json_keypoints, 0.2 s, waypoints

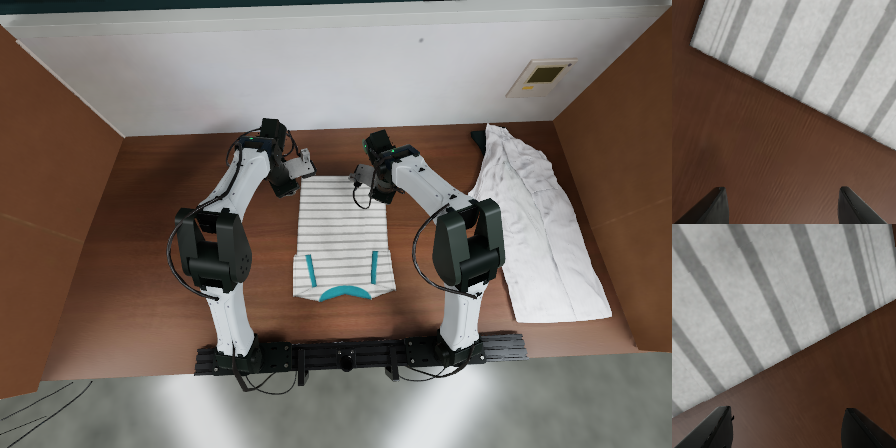R 449 -132 76, 23 -11 -97, 86 -43 26, 45. L 471 158 92, 19 -11 -98, -90 -42 -13, 46. Camera 62 26 804, 37 -1 -93, -4 -100 -1
{"right": {"points": [421.0, -118.6, 192.0, 421.2, -117.6, 67.8, 477.0, -145.7, 84.5]}, "left": {"points": [448.4, 171.1, 209.4, 441.7, 144.0, 88.2, 500.8, 171.2, 96.6]}}

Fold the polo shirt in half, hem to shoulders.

{"right": {"points": [460.7, -136.5, 192.9, 455.1, -121.5, 69.7, 517.0, -135.5, 82.1]}, "left": {"points": [480.0, 161.5, 195.0, 468.8, 135.1, 74.0, 532.1, 147.3, 83.0]}}
